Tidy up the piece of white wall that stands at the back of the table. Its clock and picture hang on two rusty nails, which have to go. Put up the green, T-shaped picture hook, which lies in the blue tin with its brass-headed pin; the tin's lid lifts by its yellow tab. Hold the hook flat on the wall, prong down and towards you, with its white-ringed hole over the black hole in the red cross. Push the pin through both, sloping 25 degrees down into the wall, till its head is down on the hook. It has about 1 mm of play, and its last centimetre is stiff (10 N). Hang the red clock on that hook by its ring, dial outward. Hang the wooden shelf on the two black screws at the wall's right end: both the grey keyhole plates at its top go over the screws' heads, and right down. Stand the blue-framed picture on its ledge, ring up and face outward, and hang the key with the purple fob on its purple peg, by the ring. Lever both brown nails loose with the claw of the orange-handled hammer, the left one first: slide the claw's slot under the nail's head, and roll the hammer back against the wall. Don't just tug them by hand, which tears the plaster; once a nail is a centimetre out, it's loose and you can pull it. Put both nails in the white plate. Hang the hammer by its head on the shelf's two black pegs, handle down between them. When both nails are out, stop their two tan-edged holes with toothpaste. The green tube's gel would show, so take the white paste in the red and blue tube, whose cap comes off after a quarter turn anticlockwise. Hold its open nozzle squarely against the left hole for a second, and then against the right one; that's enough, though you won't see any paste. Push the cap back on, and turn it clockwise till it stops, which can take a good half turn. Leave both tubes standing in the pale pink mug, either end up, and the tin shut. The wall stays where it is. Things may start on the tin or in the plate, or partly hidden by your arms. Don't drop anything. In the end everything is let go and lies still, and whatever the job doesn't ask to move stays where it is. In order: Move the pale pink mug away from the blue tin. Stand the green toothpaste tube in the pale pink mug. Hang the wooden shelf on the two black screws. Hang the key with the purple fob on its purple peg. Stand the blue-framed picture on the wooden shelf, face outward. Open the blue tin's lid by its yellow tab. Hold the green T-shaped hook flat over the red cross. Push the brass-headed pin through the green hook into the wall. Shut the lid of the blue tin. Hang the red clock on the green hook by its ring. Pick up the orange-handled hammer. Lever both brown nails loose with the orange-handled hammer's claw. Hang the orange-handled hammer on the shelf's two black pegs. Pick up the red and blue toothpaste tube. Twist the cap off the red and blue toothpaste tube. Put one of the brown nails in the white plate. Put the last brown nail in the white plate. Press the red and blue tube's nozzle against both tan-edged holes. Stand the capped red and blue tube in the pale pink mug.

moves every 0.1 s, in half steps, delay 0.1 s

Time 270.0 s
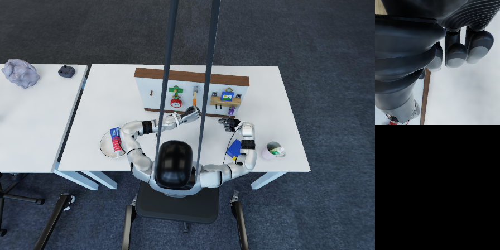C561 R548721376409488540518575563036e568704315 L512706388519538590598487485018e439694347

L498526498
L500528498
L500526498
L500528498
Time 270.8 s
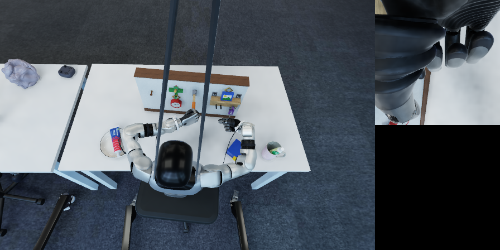C561 R548721376409488540518575563036e568704315 L511713388519538591598487485018e440698346

L500522498e506496504
L500524498
L500520498
L500514498
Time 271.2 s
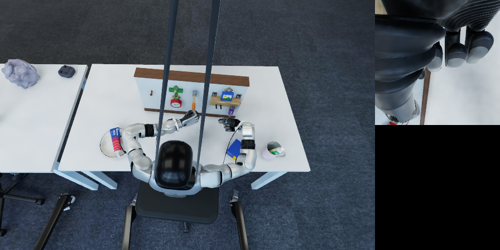C561 R548721376409488540518575563036e568704315 L511715388519537591598487485018e440698347

L500512498
L498512498
L498512498
L500512496
L498512498
L498512498
L500512498
L498512498
L498512498
L500500500490500503490
L500488504484500503490
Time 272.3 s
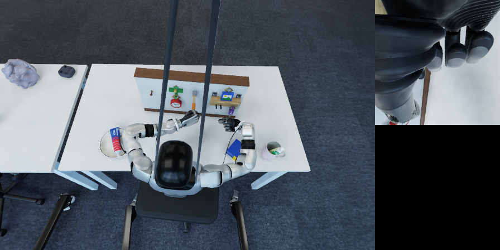C561 R548721376409488540518575563036e569704315 L512715388519537591598487485018e440697347

L500478504476500502490
L498470506472500502490
L498464506468498500490
L496460506466498501490
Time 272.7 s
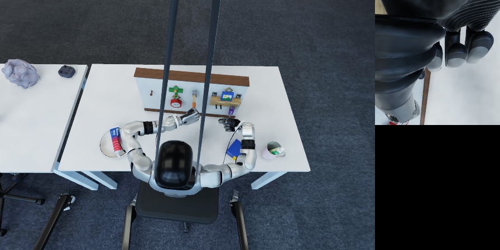C561 R548721376409488540518575563036e569704315 L512712387520552583598487485018e440693347

L496456506466496501490
L495456508466496501490
L495456508464496501490
L495452508464496499490
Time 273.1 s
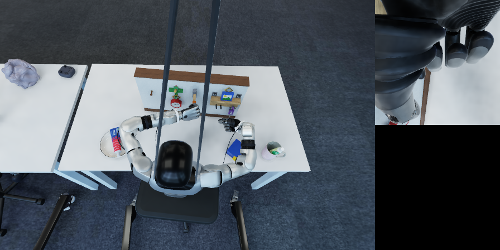C561 R548721376409488540518575563036e569704315 L512707387517569570598488487018e441685347

L495448510466494497490
L497444510467494494490
L499440512467494494490
L499434512467496494490
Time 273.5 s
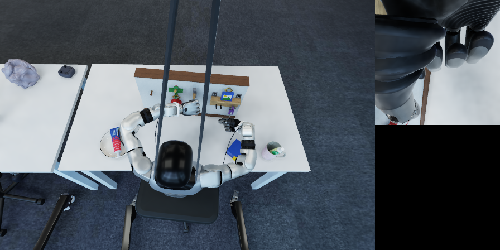C561 R548721376409488540518575563036e569704315 L511703387513584552599490491018e444680347

L499446512479496492490
L499462512493496490490
L499472512503494490490
L499474512505494492490
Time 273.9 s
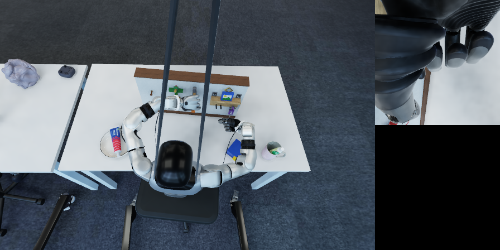C561 R548721376409488540518575563036e569704315 L511700387513589543599489492018e447676348

L499474512505494492490
L499474512505494492490
L499474512505494492490
L499474512505494492490
L499476512506494494490
L499478512506496494490
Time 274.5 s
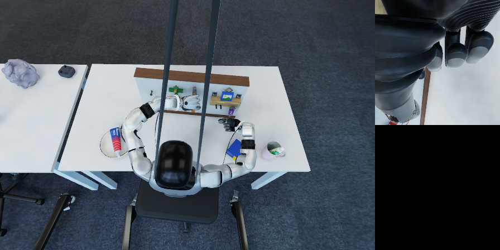C561 R548721376409488540518575563036e569704315 L511699387514589543599489492018e446676348

L499478512506496494490
L499478512506496494490
L499478512506496494490
L501478512506496494490
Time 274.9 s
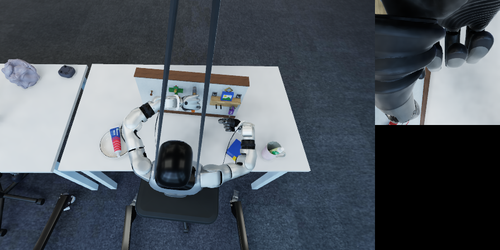C561 R548721376409488540518575563036e569704315 L511699387514589542599488492018e446676348

L501478512506496494490
L501478512506494494490
L501478512506494494490
L501478512506494494490
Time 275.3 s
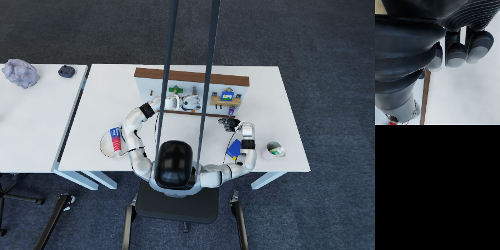C561 R548721376409488540518575563036e569704315 L511699387514590542599488492018e447676348

L501478512506496494490
L501478512506496494490
L501480512506496494490
L501480512506494494490
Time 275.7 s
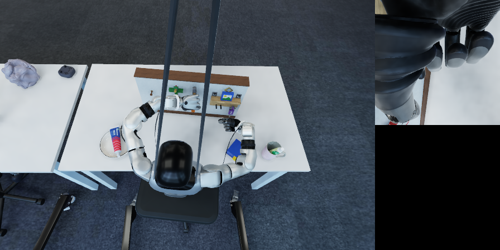C561 R548721376409488540518575563036e569704315 L511699387514590542599488492018e447676348

L501480512506494494490
L501480512508494493490
L501480512506496494490
L501480512506496494490
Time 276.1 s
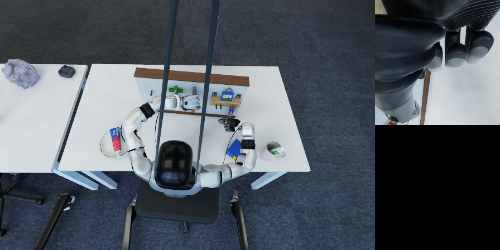C561 R548721376409488540518575563036e569704315 L511699387514590542599489492018e447676348

L499480512506496494490
L499480512506496494490
L501480512506496494490
L501480512506496494490
L499480512506494494490
L501480512506494494490
L501480512506494494490
L501474512500496494490
L499468514492496495490
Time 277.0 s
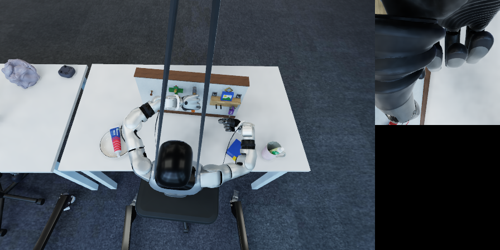C561 R548721376409488540518575563036e569704315 L511699387514590542599489492018e447676348

L499468514494496494490
L499474514500494494490
L501476512504494494490
L501476512506494494490
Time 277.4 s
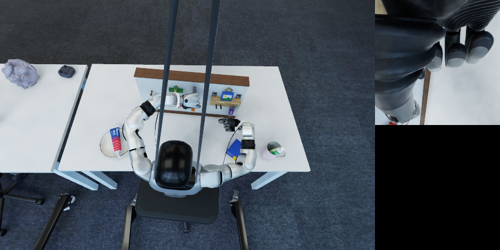C561 R548721376409488540518575563036e569704315 L511698387513592537599489492018e449675348

L501478512506494494490
L499478512506494494490
L499478512506494494490
L499478512506494494490
L500488506520496494490
L500498498534498497490
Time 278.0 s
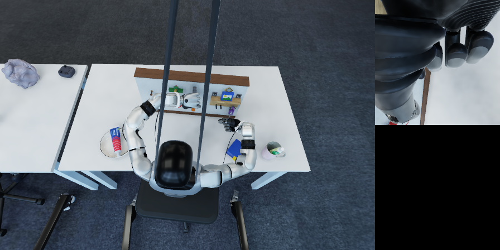C561 R548721376409488540518575563036e569704315 L511698387513592538599489493018e447676348

L500504496546500499490
L504508496548500500490
L502518498546500500490
L500520498544498501490
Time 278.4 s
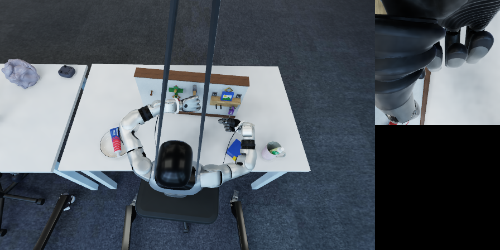C561 R548721376409488540518575563036e569704315 L511698387516578560599487491018e443678347

L500520498544498503490
L500522498544498505490
L499510490535500505490
L498500480524502504490
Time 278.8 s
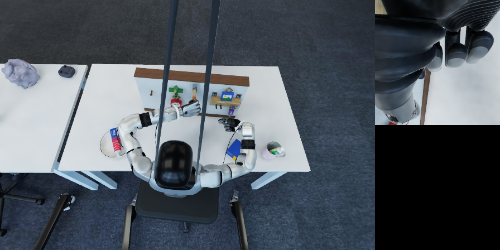C561 R548721376409488540518575563036e569704315 L511699387515561578599487491018e440682346

L498502480512504505490
L503512484505504508490
L503518490499504508490
L501520492497504508490
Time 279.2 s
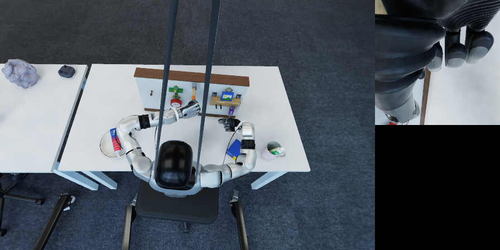C561 R548721376409488540518575563036e569704315 L511697386515556582599487491018e439682346

L503520490497504508490
L503520490499504508490
L503520492497504508490
L505520490497506508490
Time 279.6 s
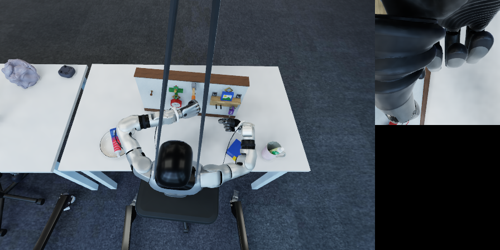C561 R548721376409488540518575563036e569704315 L511697386515556582599487491018e439682346

L503520492497504508490
L503520490497504508490
L503520490499504508490
L505520490499506508490
L505520490499506508490
L503520492499504508490
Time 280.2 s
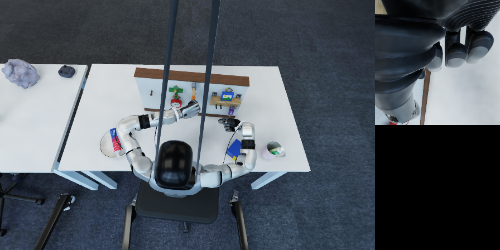C561 R548721376409488540518575563036e569704315 L511697386515556582599487491018e439682346

L503520492497504508490
L503520492497504508490
L503520492497504508490
L503520492497504508490
L503520490499504508490
L503520490499504508490
L505520490497506508490
L503520492497506508490
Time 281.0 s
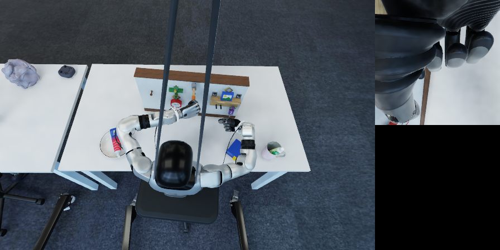C561 R548721376409488540518575563036e569704315 L511697386515556582599487491018e439682346

L503520492497504508490
L503520492497504508490
L503520492499504508490
L503520490499504508490
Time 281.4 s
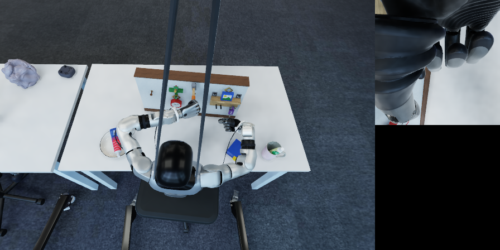C561 R548721376409488540518575563036e569704315 L511697386515556582599487491018e439682346

L503520490497504508490
R514502475 L500520472498506506490
R530502450 L495520454498506506490
R539498433 L493520438498508506490
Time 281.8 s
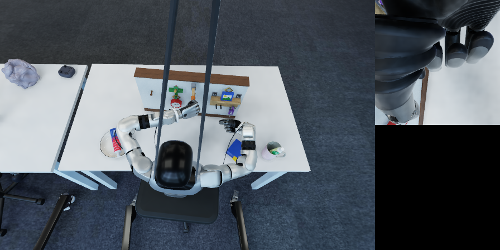C561 R551723371410490542519577561036e570704312 L509697384514556582599487492018e438682345

R521488458506496502500 L498518452501508508490
R517488457506496502500 L487524457502512506490
R520492444506496502500 L473528456506514504490
R527496432 L466530452508516501490
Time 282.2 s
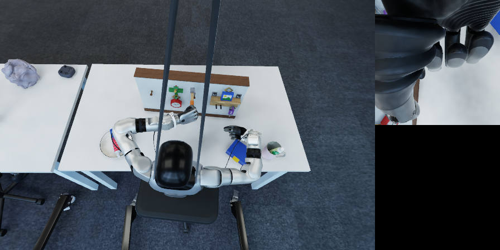C561 R556724361410490541519578560036e572703302 L506698378517554582598486489018e433683342

R498490452508498501500 L470544454514528503490
R473492468508498501500 L469560462519538507490
R448494502508498499500 L480574479517538513490
R436498527 L499576490515536515490
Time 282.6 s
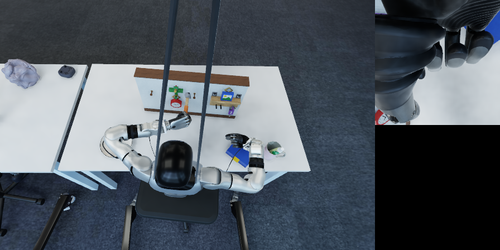C561 R554725354409488540518576563036e572704295 L500703373530545584595487473018e426687337

R433502539 L510576499511532515490
R433514539 L513580507509530517490
R435516543492500501500 L517582511508528519490
R435516547492500501500 L519586515506528522490
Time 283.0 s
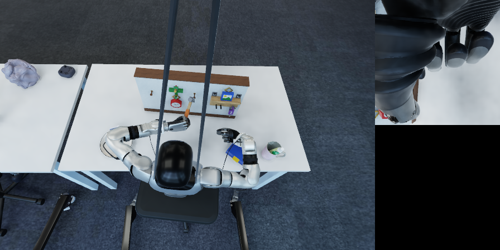C561 R542723363409487539518573566036e570709302 L502712376542539582590495456018e427692338

R458516527492500499500 L513566507501518516490
R462516529492500499500 L515568511501518516490
R455512540 L521574514501522518490
R444510548 L528584520502524520490
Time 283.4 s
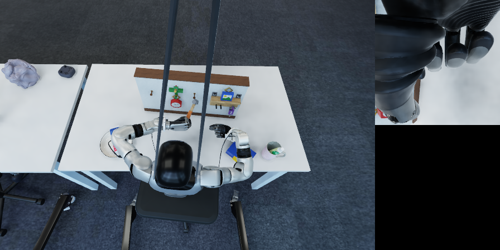C561 R533724370409487539517574565037e567712311 L506720379549538578584502446018e432696342

R462514533e483500535 L515568515499516518490
R472514528e490494527 L504548502497508512490
R470508526 L499532492495504508490e511490507
R464504527 L503526486494504506490e509484507
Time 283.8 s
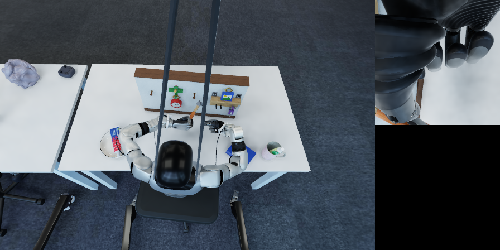C561 R527726376409489539518575563037e563713319 L507726383552538577581509441018e437699345

R472504522 L503526486490504507490
R479502518 L501528486488502505490
R483504515e499488510 L501524486490502507490
R485504513e503486508 L503522486492502505490
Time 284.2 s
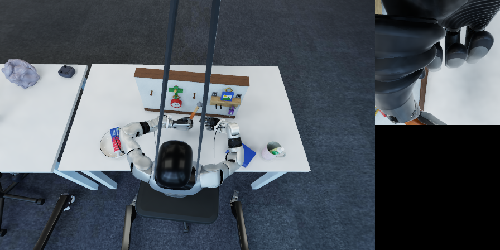C561 R523726380409489540519575563037e560713323 L508726383552538576580508441018e438697346

R483502511 L503522486492502507490
R481500511 L503522486492502507490e508490505
R483500511 L503524486492502507490e508488505
R487498509 L501524486490502505490
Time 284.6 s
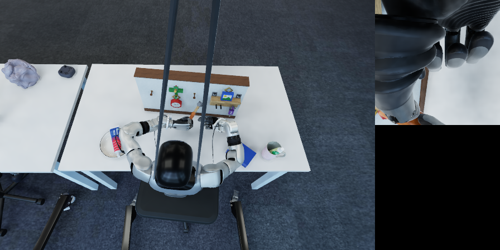C561 R521727382409489540518576563037e560712324 L508726383552538577580509441018e438696346

R492498505 L501528486490502505490
R496498502 L501524488490502505490
R496498502 L503522488492502507490
R496498502 L503522488492502507490
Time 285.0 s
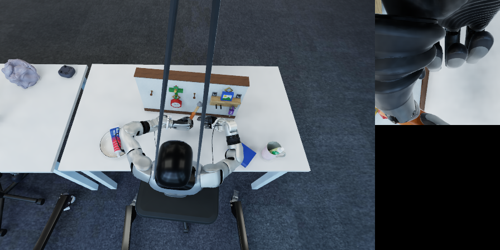C561 R521727382409489540518576563037e559712325 L508726383552538576580508441018e439695346

R496498502 L503524486492504507490
R494498500 L501524486492504507490
R494496500 L503524486492504507490
R496498500 L501524488492502507490
R496496500 L501524488492502507490
